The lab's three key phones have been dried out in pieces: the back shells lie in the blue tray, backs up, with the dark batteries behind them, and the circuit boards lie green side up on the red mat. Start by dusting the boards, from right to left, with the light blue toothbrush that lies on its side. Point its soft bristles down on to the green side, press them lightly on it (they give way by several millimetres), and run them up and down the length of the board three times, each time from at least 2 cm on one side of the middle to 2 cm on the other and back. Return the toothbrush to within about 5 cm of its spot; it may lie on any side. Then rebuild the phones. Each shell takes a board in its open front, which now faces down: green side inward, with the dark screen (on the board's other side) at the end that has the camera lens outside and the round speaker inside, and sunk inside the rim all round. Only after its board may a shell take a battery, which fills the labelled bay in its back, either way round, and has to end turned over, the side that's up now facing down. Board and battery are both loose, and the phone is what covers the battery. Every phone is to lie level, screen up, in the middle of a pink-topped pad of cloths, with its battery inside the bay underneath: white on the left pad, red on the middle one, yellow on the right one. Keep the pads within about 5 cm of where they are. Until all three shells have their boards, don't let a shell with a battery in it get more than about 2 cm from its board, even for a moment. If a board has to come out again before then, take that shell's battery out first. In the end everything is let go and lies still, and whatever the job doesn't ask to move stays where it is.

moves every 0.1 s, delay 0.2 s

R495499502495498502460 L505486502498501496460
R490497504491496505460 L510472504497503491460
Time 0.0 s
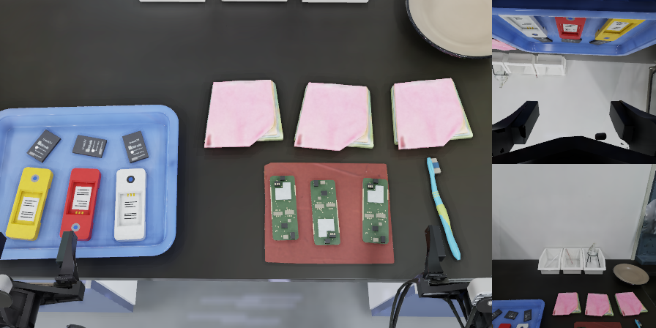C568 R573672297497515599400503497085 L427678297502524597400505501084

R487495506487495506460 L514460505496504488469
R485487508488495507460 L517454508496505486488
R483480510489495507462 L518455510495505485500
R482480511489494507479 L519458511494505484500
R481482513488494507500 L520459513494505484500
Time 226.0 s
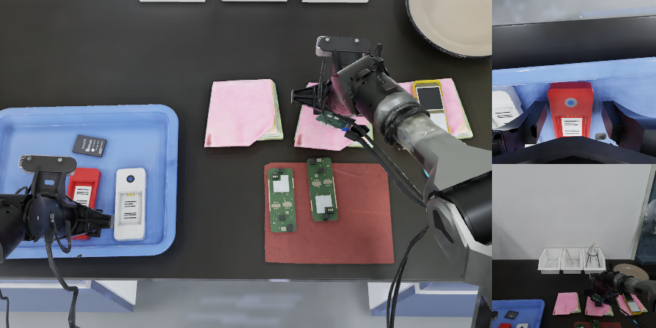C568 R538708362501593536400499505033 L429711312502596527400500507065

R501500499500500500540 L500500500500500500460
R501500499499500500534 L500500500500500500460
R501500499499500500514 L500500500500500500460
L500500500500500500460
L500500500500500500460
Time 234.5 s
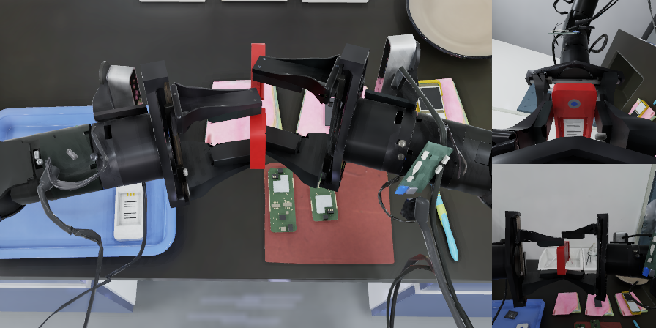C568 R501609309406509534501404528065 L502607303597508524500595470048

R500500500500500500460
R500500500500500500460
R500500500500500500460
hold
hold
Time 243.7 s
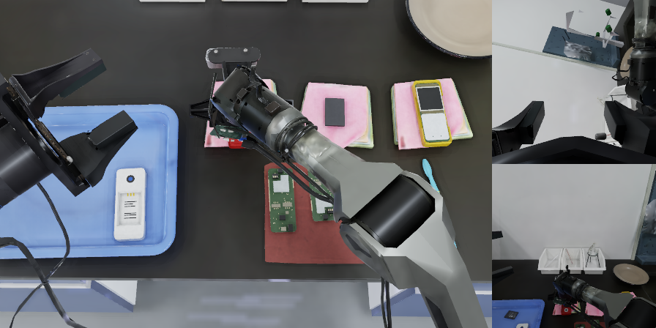C568 R497707357499593537400500496048 L469609313576501565514597482071

R499505502
R499505502
R499504502
R499504501
R499502501
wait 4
R500500500499500500514
R500500500499500500513
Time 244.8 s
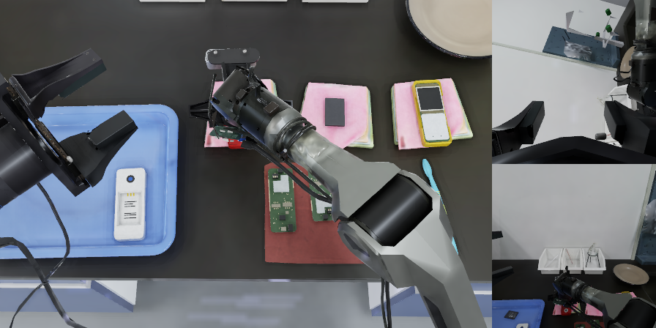C568 R496708358499593537400500496048 L469609313576501565514597482071

R501500500499500500512
R502501499
R501500498
R501500498
R506480495502500502500
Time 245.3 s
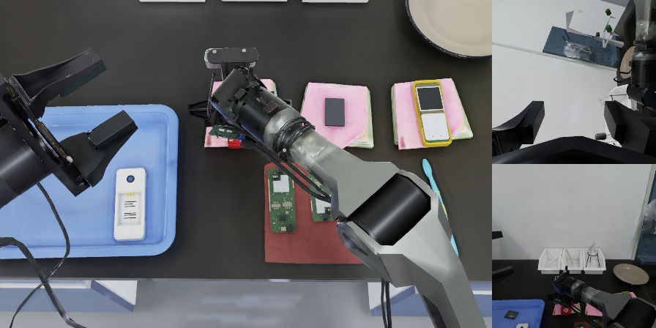C568 R496708358498593537400500496060 L469609313576501565514597482071

R511459492504500505500
R521458485504500505500
R526465481504500505500
R530478477503500504500
R531491474501500503500
R531497473
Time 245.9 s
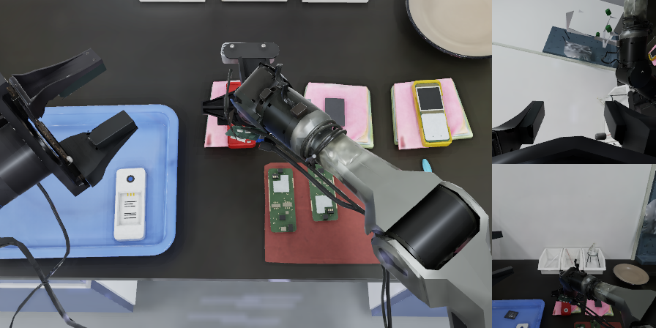C568 R503696352495592539400496496060 L469609313576501565514597482071

R531500472500501502500
R519502482
R519505481
R521508478500501502500
R527511472
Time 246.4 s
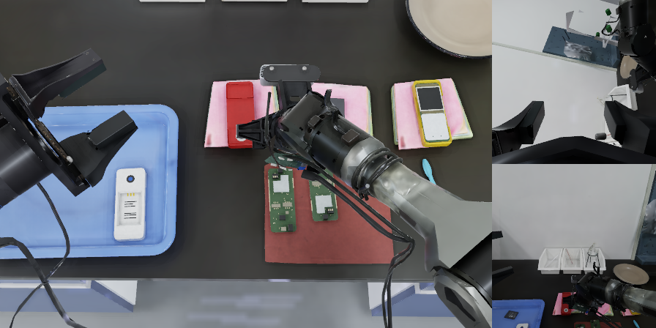C568 R515693341494592539400495497060 L469609313576501565514597482071

R528514471498501502500
R527516471
R524518473
R517516479498500500500
R512519485497501499500
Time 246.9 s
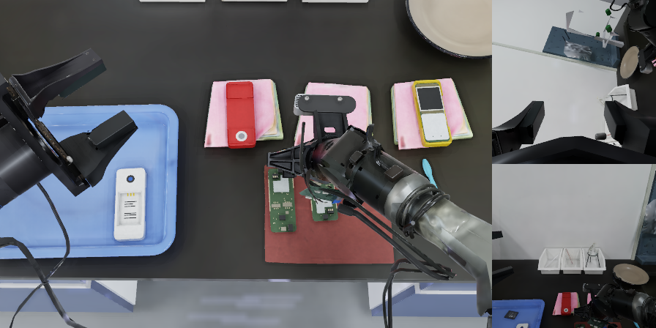C568 R526695329493592539400493498060 L469609313576501565514597482071

R509521489496501499500
R508522490495501498500
R508521491496500498500
R506519492496501499500
R505518493496501499500
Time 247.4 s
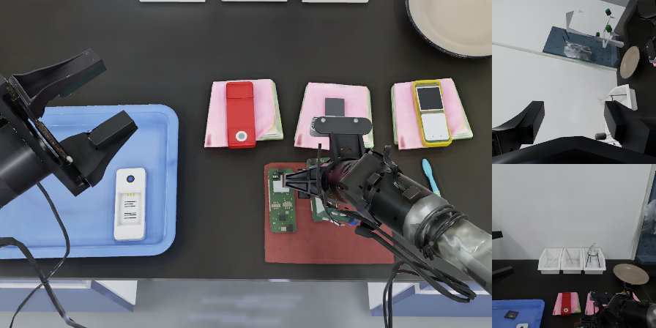C568 R531699323493593536400493499060 L469609313576501565514597482071

R504518493496500499500
R504518493496500499500
R505518492496500498500
R504516493496501498500
R502514495497501499500
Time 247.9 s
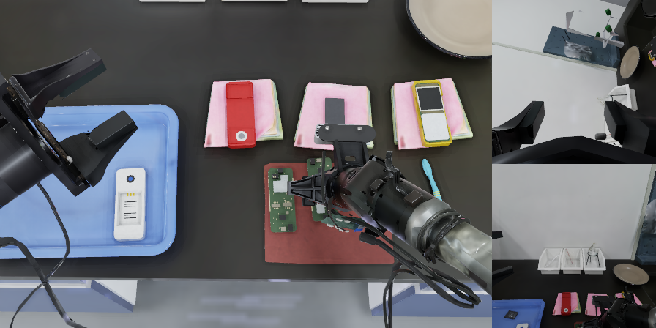C568 R533702321494594535400494499060 L469609313576501565514597482071

R501513496
R501513497
R501512497
R501512497497500499500
R501511497497500499500
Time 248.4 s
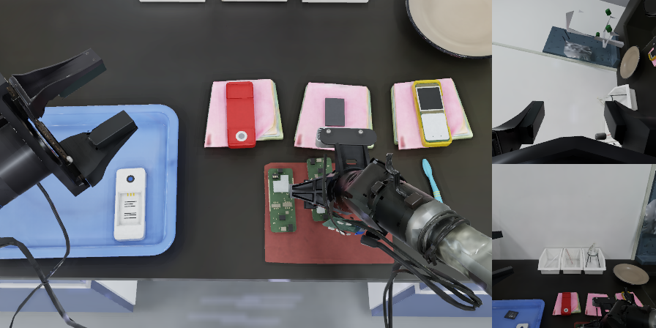C568 R534703320494594534400494499060 L469609313576501565514597482071

R501509498
R501506498
R501503499
hold
hold
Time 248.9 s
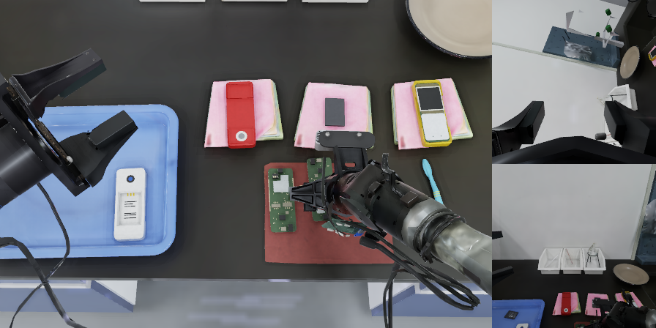C568 R534705320495595532400495500060 L469609313576501565514597482071

hold
hold
R492500500501498500494
R485499500501496500494
R486504500499496499500
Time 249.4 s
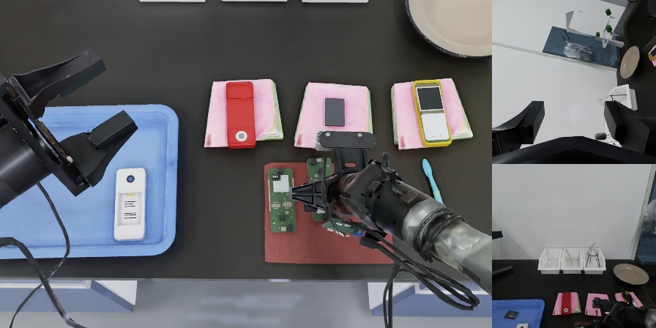C568 R534706320495595532400495500059 L469609313576501565514597482071

R490507502499497498500
R494508503498499498500
R496507502
R496505503499499499500
R496505502499499499500
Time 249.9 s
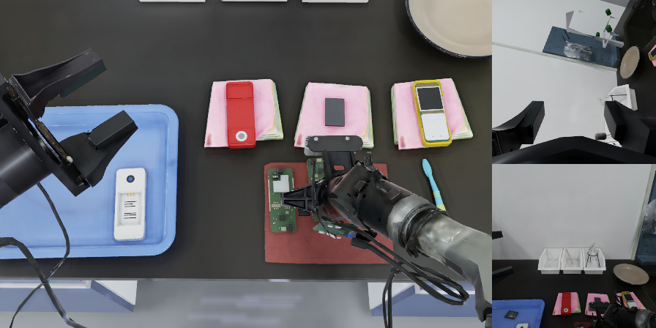C568 R532709319496596528400497497055 L469609313576501565514597482071

R496502502
R496502502500500499500
R496502503
R496502503500500499500
R496502503500499499500
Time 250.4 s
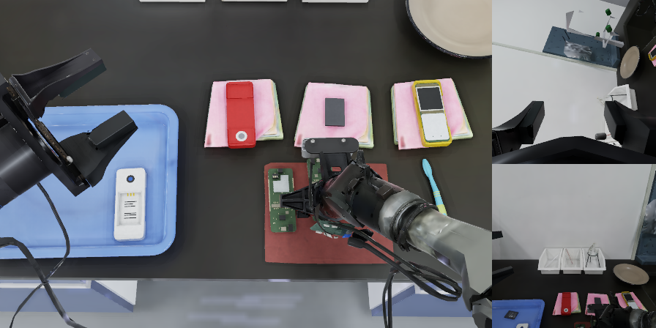C568 R532713319498597526400499497055 L469609313576501565514597482071

R497502502
R498501501
R498501501
R498501500
R498501500
R498501501
R498501500
R498501500
R499501500500500499460
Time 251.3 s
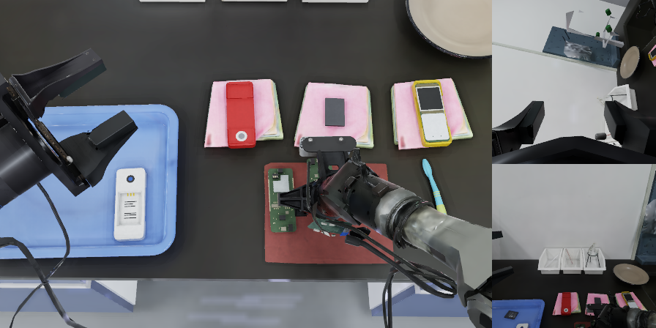C568 R531713320498597526400499497055 L469609313576501565514597482071

R499501500500500499460
R498501499499500500460
R499501499499500500460
R499501499499500499460
hold
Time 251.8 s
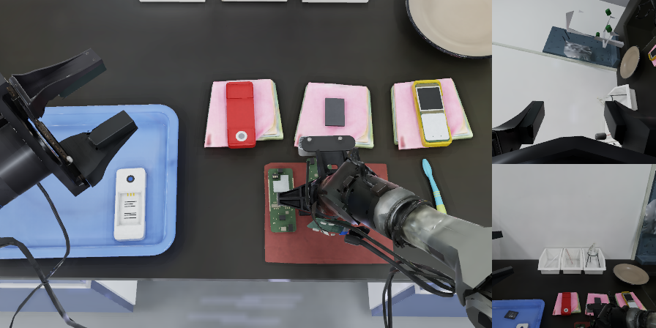C568 R531713320499597526400500496041 L469609313576501565514597482071

hold
R499486499503500503490
R499471500507500506490
R498458500510501509490
R496449500510504513490
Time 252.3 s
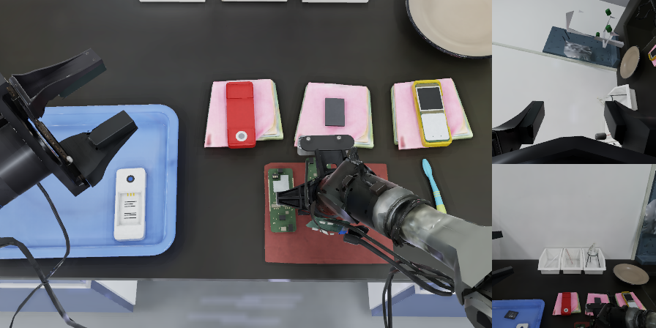C568 R531712320498596527400499496041 L469609313576501565514597482071

R494448498508507516490
R496459496505507513490
R495464494501508515490
R493465494498510517490
R489463493496511520490
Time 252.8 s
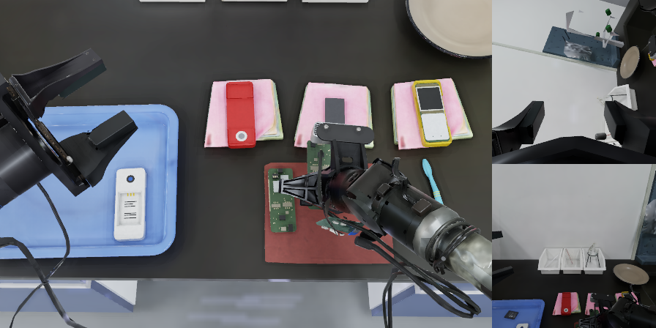C568 R528696320485592537401483502041 L469609313576501565514597482071

R484460494496511522490
R480458495496510523490
R478458496495509524490
R477455496495507525490
R476453496495507525490
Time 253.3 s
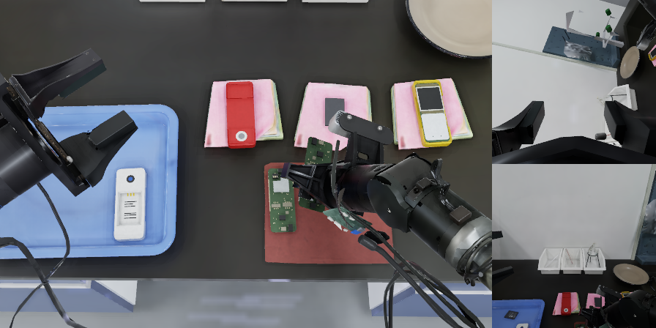C568 R523685316468589533410461518041 L469609313576501565514597482071

R476450496496506525490
R475447496497505526490
R482458498499503520490
R482457497499502520490
R482453496499502521490
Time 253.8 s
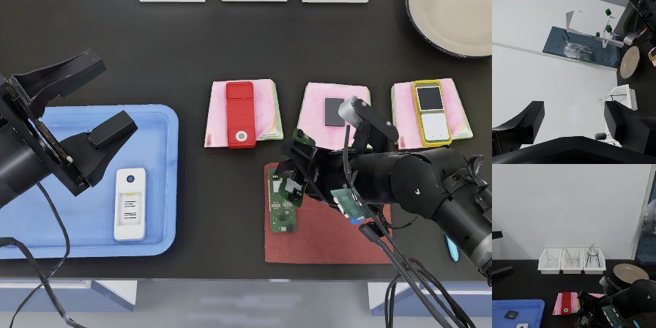C568 R515671314446579529427439530041 L469609313576501565514597482071

R484456497499502519490
R484452496500501520490
R484448495500501522490
R485451495500501520490
R485447493500500521490 L510499500499505501500
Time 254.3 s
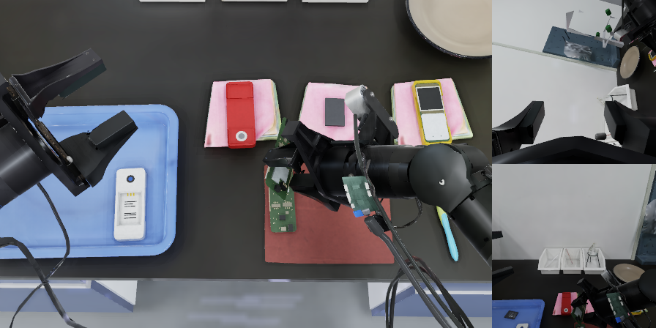C568 R510659313432568529441427534041 L469609313576501565514597482071

R486443492501499522490 L521498501498509501500
R487445492501499522490 L524497501498511500500
R488442491501499523490 L526497500498511500500
R490440490501498523490 L528497499498512501500
R491441489502498522490 L527495498499511501500
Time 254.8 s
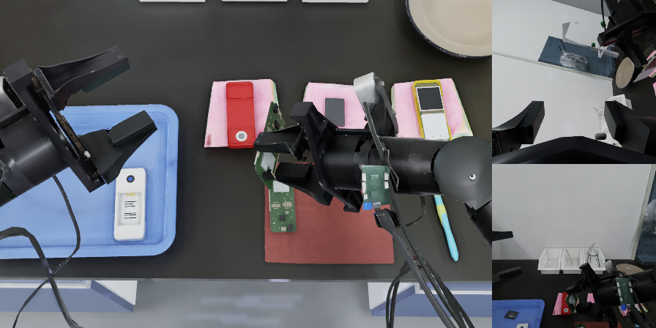C568 R505645311420552529458416535041 L475610314582503557512597478071

R492439487502497523490 L528495497499511501500
R493439486502497523490 L529496495499511501500
R495440486502497522490 L528497494499511501500
R496452488502497518490 L518496495500507501500
R497456489502497516490 L508495496501504500500
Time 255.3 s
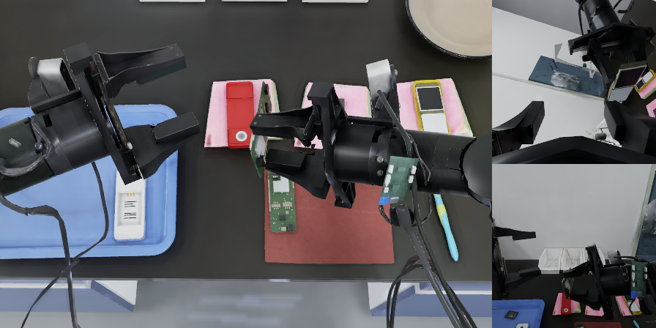C568 R503629309410534529476409533041 L487610314590506542507596472071

R498459489502497515490 L502494496
R499459488502497515490 L500493495
R499460488502496515490 L500492494503501500500
R499464489502496514490 L500492494503501500500
R499466490502497513490 L500493494
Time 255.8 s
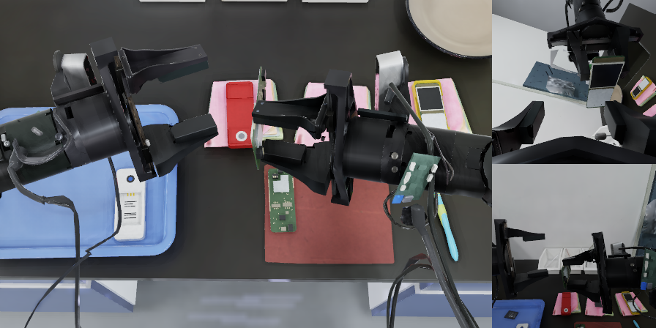C568 R503619307407522529487406531041 L491611314592507538506595470071

R499468490502497512490 L500495495
R499468490502497511490 L500497495
R500468490502497511490 L499498497
R500469490501497511490 L499499498
R500472490501497511490
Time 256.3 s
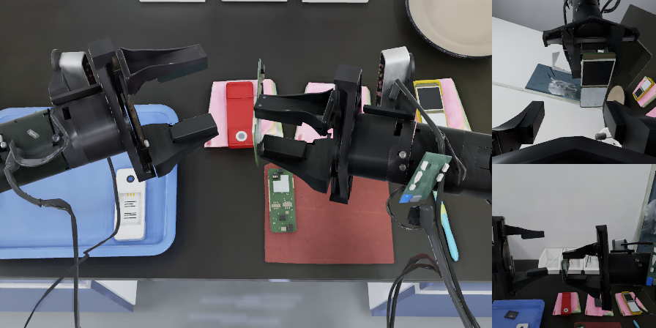C568 R502615306405517528492405530041 L491609313592506538506596472071

R499475491501497510490
R499477491501497509490
R499479492501497508490
R499479492500497508490
R499479492500497508490
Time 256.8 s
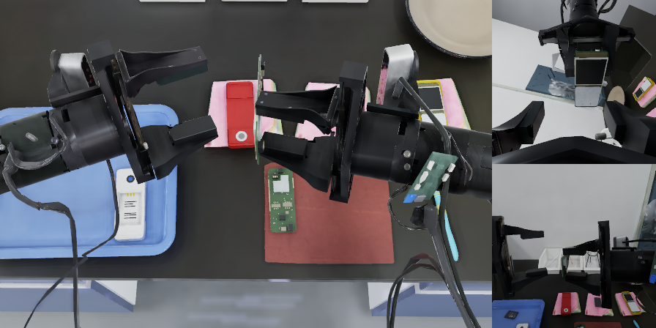C568 R502613306405514528495404529041 L491609312593506537505596472071

R500481493500498507490
R500486495500498506490
R500492497500499504490
R500497499
hold
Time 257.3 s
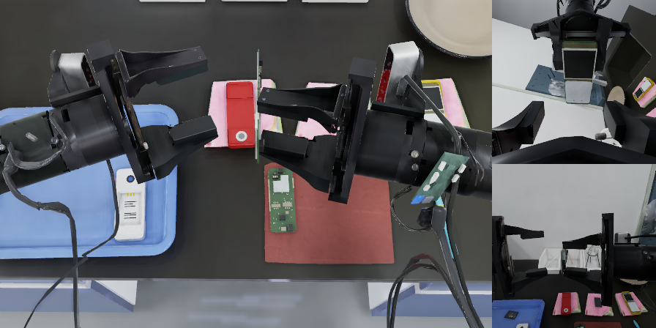C568 R502608304404508526500404528041 L491609312593506537505596472071

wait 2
L509500500500503500500
L516500500499505500500
L520500501499506501500
L516502502499504501500
L514502503499504500500
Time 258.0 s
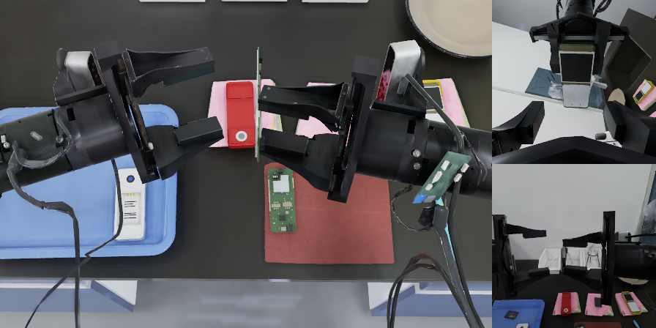C568 R502607304404506526501404528041 L493609312594506534504596472071

L512502503499503500500
L512501503499503500500
L512500502500503500500
L512500501500503500500
L511501502499503500500
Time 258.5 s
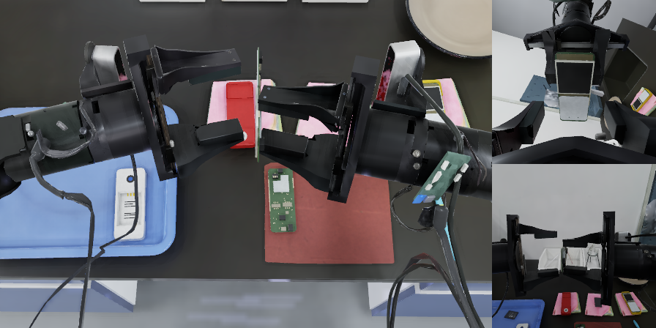C568 R502607304404507526501404528041 L498609311596507529502596471071

L510500502500503500500
L507500502
L505500501
L503500501
L502499501
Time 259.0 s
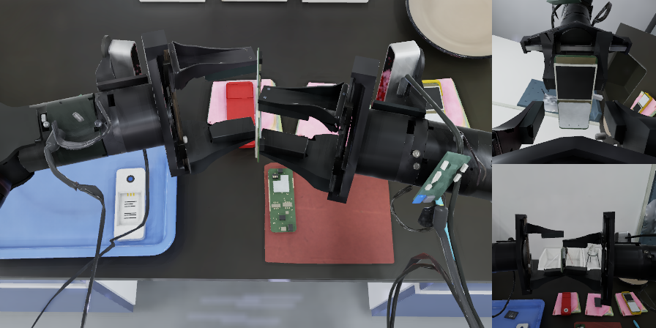C568 R502607304404507526501404528041 L501609312596507526501595470071

L502499501
L502499501
L502500501
hold
hold
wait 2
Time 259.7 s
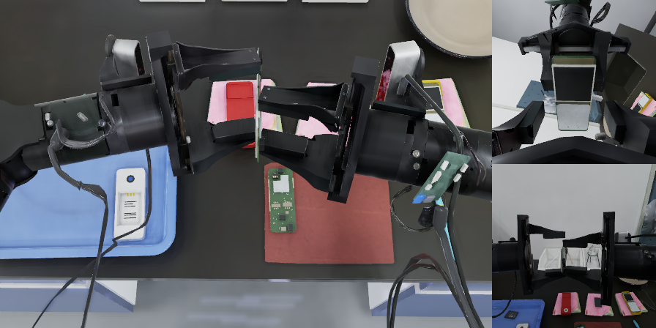C568 R502607304404507526501404528041 L502610312597507525500596471071

L500499500499500500460
L500499500499500500460
L500500500499500500460
L500500500499500500460
L500500500500500500460
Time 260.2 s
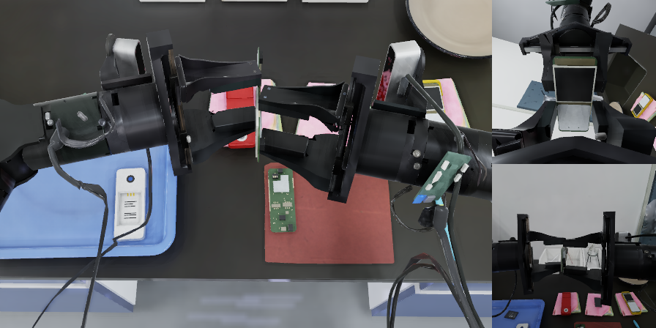C568 R502607304404506526501404528041 L502609312597507525500596471041

L500501500500500500460
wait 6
R499500500500500499522
R500500500500500500522
R499500500500500500519
hold
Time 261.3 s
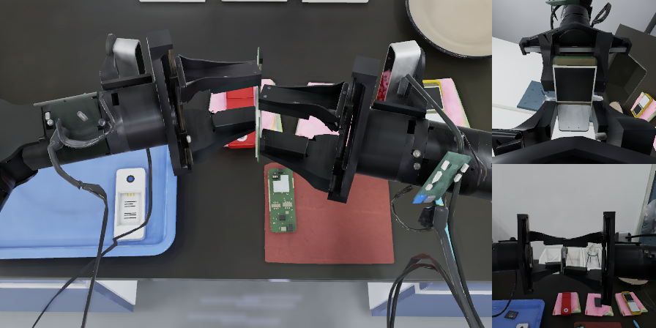C568 R502607304404506526501404528051 L502609312597507525500596471041

hold
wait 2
R514505503501506498500
R528511506503512495500
R530511507503512495500
R522522512502510490500 L489506503501496503490
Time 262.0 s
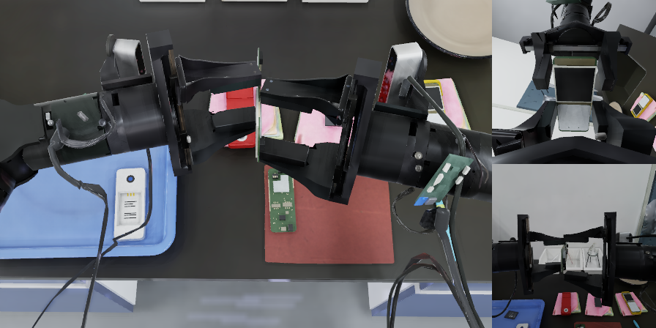C568 R504608304404507528501404528061 L502609312597507525500596471041

R515533517501508486500 L479512507501493507490
R510534516500506486500 L476512507502492507490
R509537519500505484500 L485519511503495513490
R509540522501505481500 L495526513503499517490
R508536521500505484500 L499525513502500516490
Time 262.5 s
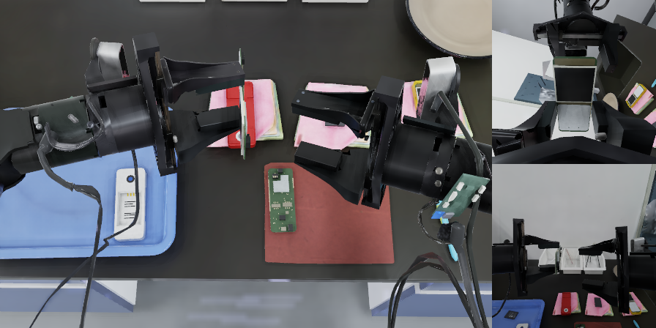C568 R511616306409519538489404524061 L498613314595512530497595470041

R508539523500505482500 L501529516502501518490
R508541524501504481500 L504532517502502519490
R507534521501504484500 L504525514502502516490
R509535523502503483500 L503527517502502518490
R511537524503503480500 L502530519503503520490
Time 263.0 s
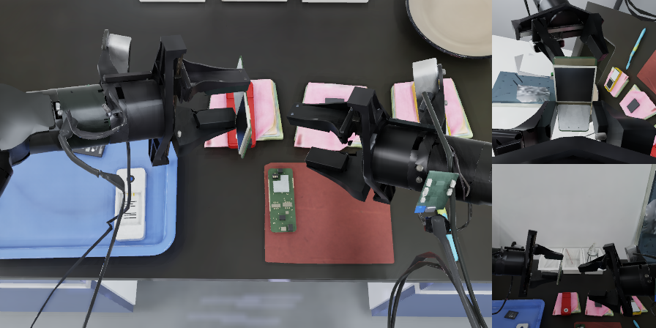C568 R514631311417540539467409524061 L498624319590532529476593472041

R509529521503503484500 L501523515503502516490
R511528522505503483500 L500526517504502517490
R513529523507502481500 L499528520505502519490
R512522521506502485500 L498520517506501516490
R514523523507501483500 L497523519506501517490
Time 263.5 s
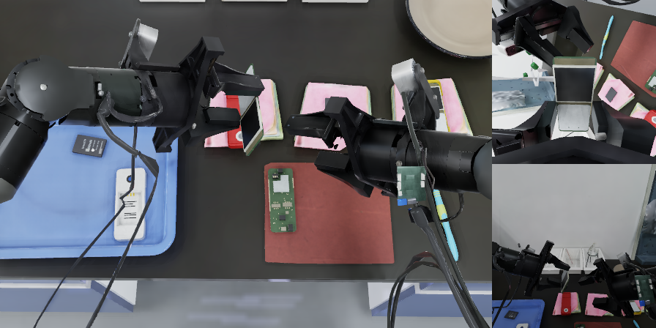C568 R517644315427558537447418523061 L500637325582551524455585473041

R515525525508501481500 L496525522507501519490
R513519522508501484500 L496517519507501516490
R515520524509500482500 L493520522508501518490
R517520525510499480500 L492521526509501519490
R515514523510500484500 L492514522509500516490
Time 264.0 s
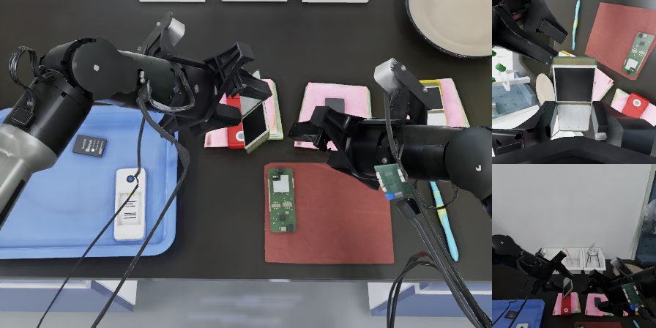C568 R521655319440571537430431519061 L501650331570568521436573477041

R516515525511499483500 L491516524510500517490
R518516527512498481500 L490517528512500520490
R515511524511499484500 L491509524512500516490
R516511525512497483500 L489511527513500517490
R517511528513496481500 L488512531514501519490
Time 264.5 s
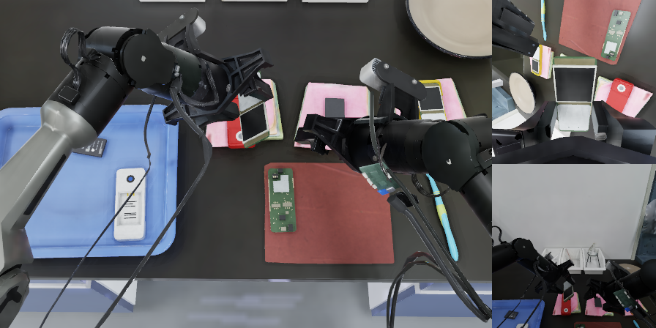C568 R525664323455581537416448512061 L501662339555581521421558483041

R519512531515494477500 L487515537516501523490
R519512533516493476500 L486517540516501525490
R515504527514495483500 L487505531514500518490
R513501527514494484500 L487503531515501517490
R513500528515493483500 L487504534516501518490
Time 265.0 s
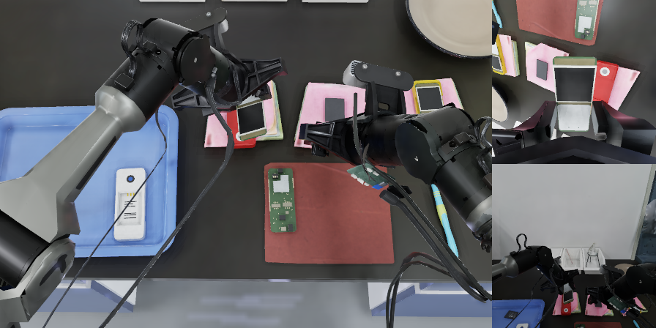C568 R530673329472588539405469501061 L500675348534591525408538489041

R511498527514493484500 L488499532516501516490
R511496527515493484500 L488504530514501516490
R510495527515492485500 L488506528513502516490
R509494527515492485500 L488507528513502516490
R507492524513493489500 L488497524512502513490
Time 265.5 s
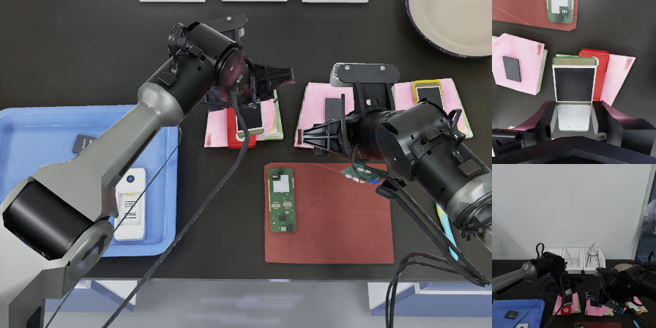C568 R533677333485589542401487491061 L500688354518594528402521492041

R505489520512495493500 L488492520511501509490
R504487517511497496500 L488488517510501507490
R504486516510497496500 L488487516510501506490
R504486515510497496500 L489486516510502506490
R504486515510497497500 L490484516510502506490
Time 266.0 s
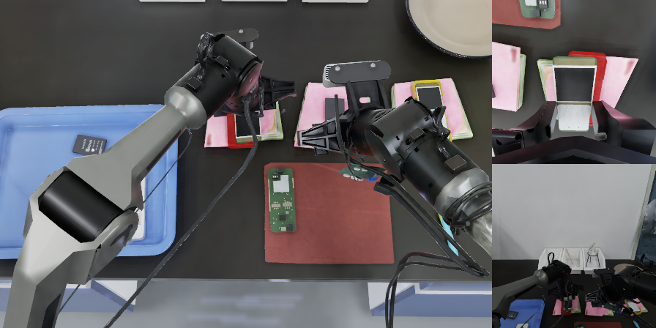C568 R535679336490589545401495486061 L499699357508596526401510494041

R504488513509498497500 L490482517511502506490
R503491509506499498500 L490480517511502505490
R503493505504499498500 L490478517511502505490
R502495502 L490478518511502505490
R501497501 L490479518511502505490
